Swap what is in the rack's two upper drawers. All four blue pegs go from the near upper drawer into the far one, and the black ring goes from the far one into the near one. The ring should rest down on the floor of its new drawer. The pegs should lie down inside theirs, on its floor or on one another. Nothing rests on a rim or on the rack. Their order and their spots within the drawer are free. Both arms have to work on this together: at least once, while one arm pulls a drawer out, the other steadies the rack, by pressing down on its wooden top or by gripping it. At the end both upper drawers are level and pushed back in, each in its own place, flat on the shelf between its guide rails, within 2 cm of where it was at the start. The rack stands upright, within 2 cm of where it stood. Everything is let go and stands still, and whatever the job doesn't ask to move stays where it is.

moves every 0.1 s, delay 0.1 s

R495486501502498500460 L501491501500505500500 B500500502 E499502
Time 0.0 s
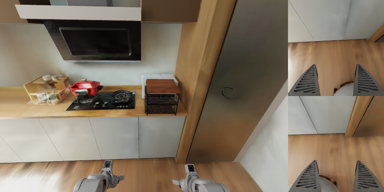C530 R565713349500586551600501499119e553609230 L450714352498585552600503501119e437609231 E500530

R490473503503496501460 L503482501501510500500
R484460503504494501460 L502471502501515500500
R481451503505493501460 L503465501501519500500
R480447503506493501460 L502460503501521500500
R480447502506493501460 L502458503501522500500
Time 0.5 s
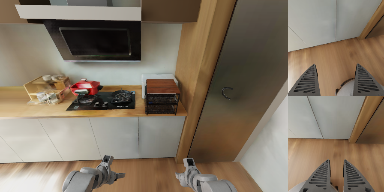C530 R556691352492581558600503509027e556608224 L455700353514584552596501473119e422605233 E500530

R479447502506492502473 L501457505502522501500
R480446503506492502494 L501457505502522501500
R479446504506493501500 L501457504502522501500
R478446504506493501500 L501456505502522501500
R477446504506492502500 L503456506502523500500
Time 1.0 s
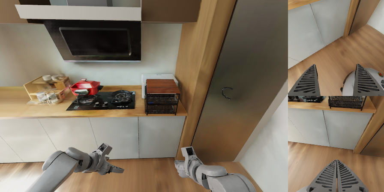C530 R546664354482574565597504522000e561608221 L458678353534583544579501438119e400591242 E500530

R478445506506492502500 L502456507502523500500
R478443507506492501500 L501456507503522501500
R477443507509492502500 L501456507503522500500
R486466504503495501500 L500473505501513500500
R487466504502495500500e554499530 L499472507502513501500
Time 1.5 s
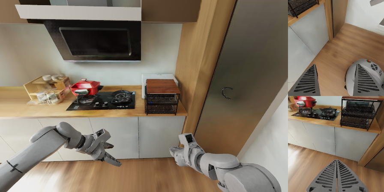C530 R536639356472565570594504534000e568609226 L460659355548582532552503415119e388573255 E500530

R481453505503494501500e573495554 L505464503501519500500
R483434508505492499500e580490566 L502455508503522500500
R480420508507490499500e574486573 L502453509503522499500e492461530
R478409508509489499500e566482578 L502456509503520499500e495463530
R477402508510489499500e556479582 L497456514504517500500
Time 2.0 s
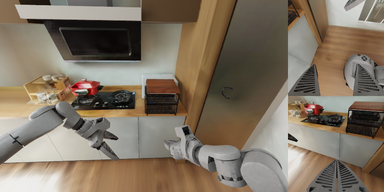C530 R526624358463561570591506542000e582607239 L464641353558580512517502402119e385561266 E500530

R481411508509490499500e549476574 L500465511503513500500
R486422507509491499500e545473563 L501474508503510500500
R495446507507495499500e532479542 L500484505502505500500
R504475508504499498500e514489519 L497491506e499488504
R502493503 Le499493502
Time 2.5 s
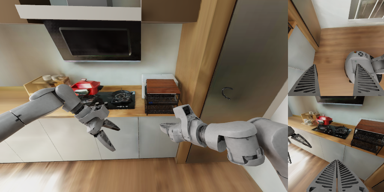C530 R520600360456554571586502551000e596601258 L464631355560580505503505400119e384552274 E500530

R501498502 L499497502
hold
hold
B505499500
B510498500
B515498500
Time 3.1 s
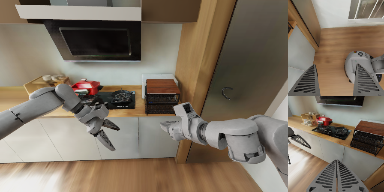C530 R520599361456554572586502551000e596601260 L464630356559580506503505400119e384550275 E500530

B519497500
B520497500
B521496500
B521496500
B521495500
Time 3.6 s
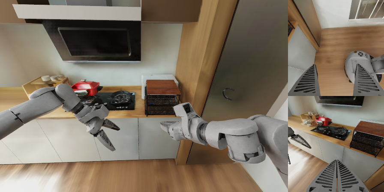C530 R519598363457554572586502550000e594599261 L463629359560580505502505400119e382549278 E500530

B521495500
B521495500
B521495500
B521495500
B521495499
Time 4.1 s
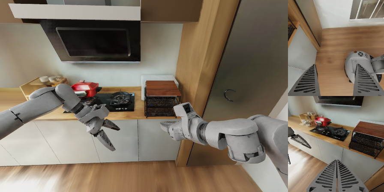C531 R520606359457554572587502550000e594608257 L464637356560580505501505400119e382557275 E500530

B521496499
B521496500
B521496500
B521495500
B521495500
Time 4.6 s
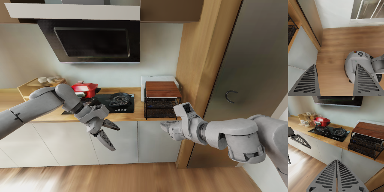C530 R523601362457554572586502550000e597602260 L467632358560580505502505400119e386552277 E500530

B521495500
B521495500
B522496500
B521496500
B522496500
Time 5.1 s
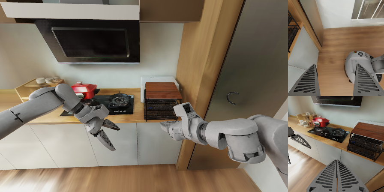C531 R525604359458554573587502549000e598605255 L468635355560580504500505400119e386555276 E500530

B521495500
B521495500
B521495500
B521495500
B521495500
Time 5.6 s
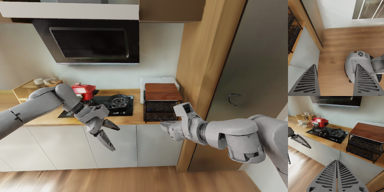C531 R520603358457554572586502550000e595604256 L464634354560580505502505400119e383554273 E500530

B521496500
B521496500
B521496499
B521495500
B521495500
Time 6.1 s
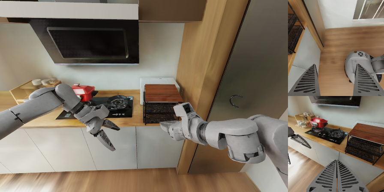C530 R524599361458554573587502549000e597600259 L467630358560580505501505400119e386550278 E500530

B521495500
B521495500
B521495499
B521496500
B521496500
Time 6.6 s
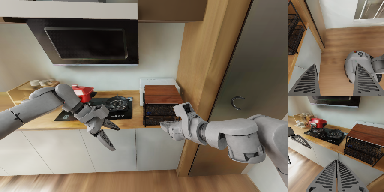C530 R524601360457554572587502550000e598602258 L468632357560580505501505400119e387552276 E500530

B521496500
B522495500
B522495500
B522495500
B521495500
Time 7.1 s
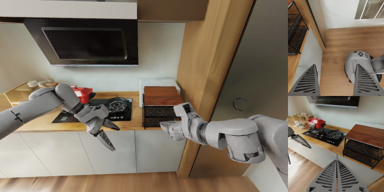C530 R525601360457554572587502550000e599602257 L468632356560580505501505400119e387552276 E500530

B521495500
B521495500
B521496500
B521496500
B521496500
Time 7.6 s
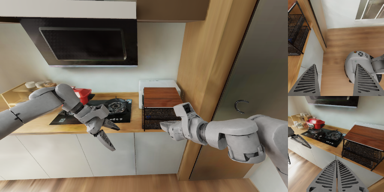C529 R523598365457554572587502550000e597599263 L466629361560580505501505400119e385549281 E500530

B521495499
B521495499
B521495500
B521495500
B521495500
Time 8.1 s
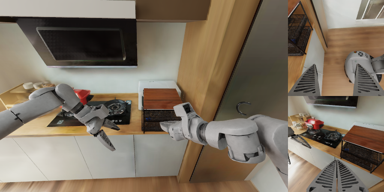C530 R526601364457554572587502550000e600602262 L470632360560580505501505400119e388552280 E500530

B521496500
B521496500
B521496500
B521495500
B521495500
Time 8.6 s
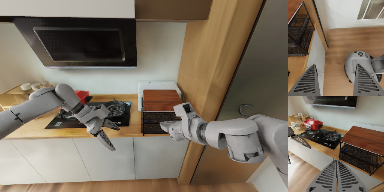C530 R524601362457554572587502550000e598602260 L467632358560580505501505400119e386552278 E500530

B521495499
B521495500
B521495500
B521495499
B522496500
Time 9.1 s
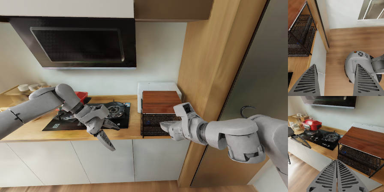C530 R520601364457554572586502551000e596603262 L464633359560580506502505400119e384553278 E500530

B522496500
B522496500
B521496499
B521495499
B521495500
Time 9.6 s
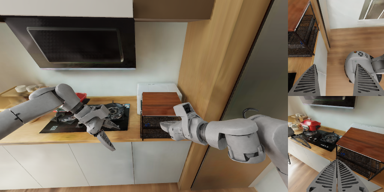C530 R523597365458554572587502550000e597598262 L466628361560580505501505400119e385548281 E500530

B521495500
B521495500
B521495500
B521495499
B521496499
